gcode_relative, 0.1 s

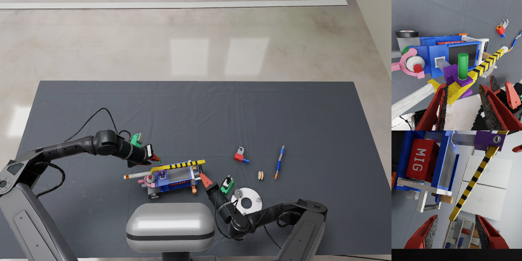R 353 -85 197, 83 45 -34, 23 28 93, 58. L 408 104 260, 4 -52 -86, 18 -84 51, 35. Camera 65 -30 1208, 45 -3 -89, -3 -100 2

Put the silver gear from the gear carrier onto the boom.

T1 G91 G1 X0.2 Y-5.6 Z-1.4 A-0.8 B0.7 C0.0 S58.8
T2 G91 G1 X0.0 Y0.0 Z0.0 A0.0 B0.0 C0.0 S35.7
